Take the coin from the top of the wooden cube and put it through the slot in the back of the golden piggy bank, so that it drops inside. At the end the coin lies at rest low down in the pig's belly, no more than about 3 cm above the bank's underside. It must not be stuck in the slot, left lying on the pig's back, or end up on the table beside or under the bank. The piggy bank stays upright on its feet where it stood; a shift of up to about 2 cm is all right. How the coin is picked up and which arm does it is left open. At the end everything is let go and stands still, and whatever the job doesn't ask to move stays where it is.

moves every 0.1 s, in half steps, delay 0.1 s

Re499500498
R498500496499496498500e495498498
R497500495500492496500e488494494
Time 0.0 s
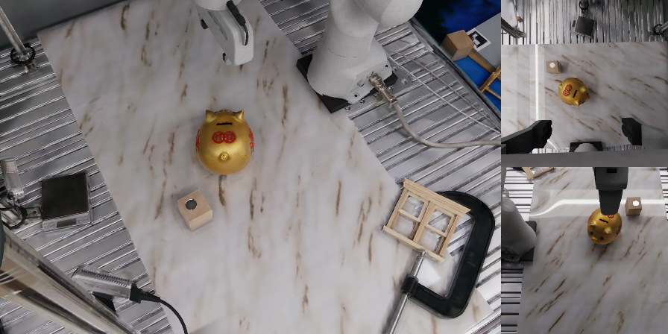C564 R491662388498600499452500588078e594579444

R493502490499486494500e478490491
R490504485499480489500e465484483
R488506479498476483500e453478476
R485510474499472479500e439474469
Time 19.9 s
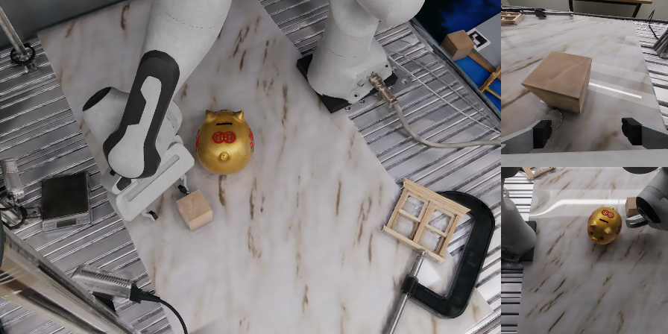C564 R464740339541582460432497426079e508605392

R502494499
R504494500
R504494500
R505494502
R504494503
R504494503
R504494503
R504494503
R511500499
R517506494502498499500
R518506496
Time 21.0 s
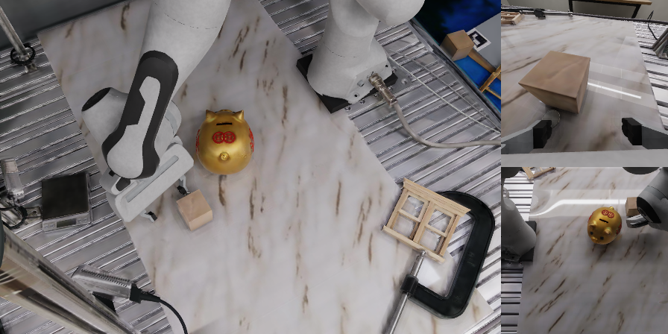C564 R464740338541582459432497426079e508605392

R517508494
R517512494
R513514496
R512518497
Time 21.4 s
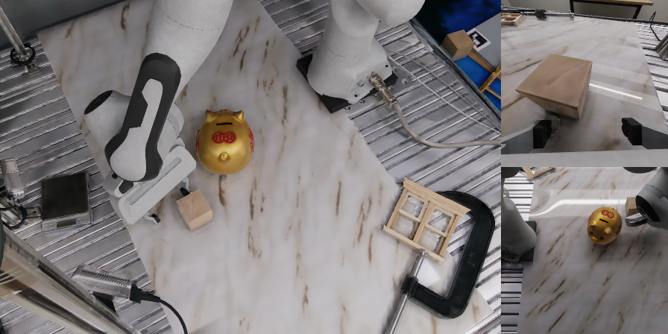C564 R466741337542581459433497426079e508605391

R508520498
R504522500
R503524501
R503526501
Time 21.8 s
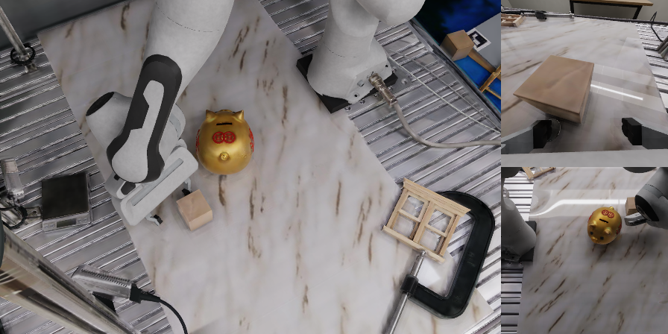C564 R467741337542581459433498426079e509606391

R502528499
R500528500
R499526498
R496522497
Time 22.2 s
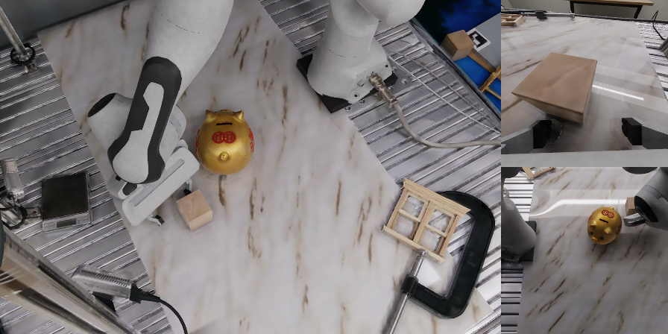C564 R467742337543581460433498426079e508606391

R496520497
R494520496
R494518496
R496514495
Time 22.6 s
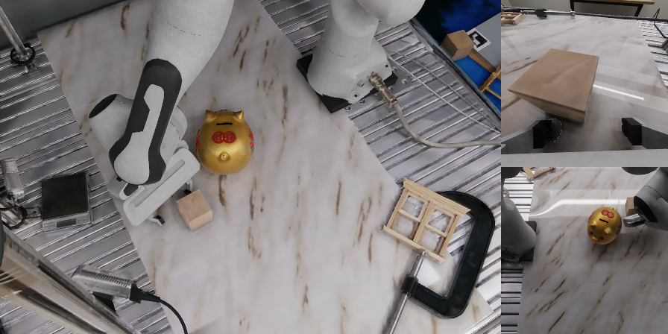C564 R468744337542581460433498426079e508607390

R496508495
R496506497
R497506499
R498506501
